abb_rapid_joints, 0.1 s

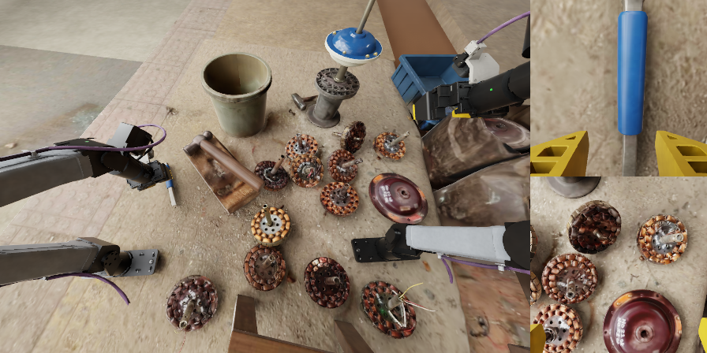R joints -12 78 98 -83 -5 -12, 277 -445 315, 46 -1 -89, 1 -100 1, 93. L joints -19 80 44 -40 -4 -40, 251 324 61, 24 -1 -97, 35 -93 10, 40. Camera -33 -5 617, 45 -5 -89, -5 -100 3
T_ROB_R: MoveAbsJ [-12.3,77.8,97.9,-83.3,-5.3,-12.1], vmax, fine, tool0;
T_ROB_R: g_MoveTo 93.0;
T_ROB_L: MoveAbsJ [-19.1,80.2,43.9,-40.4,-3.7,-39.7], vmax, fine, tool0;
T_ROB_L: g_MoveTo 39.7;

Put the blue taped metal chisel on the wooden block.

T_ROB_L: MoveAbsJ [-19.2,79.3,43.9,-40.3,-1.4,-39.9], vmax, fine, tool0;
T_ROB_L: g_MoveTo 38.9;
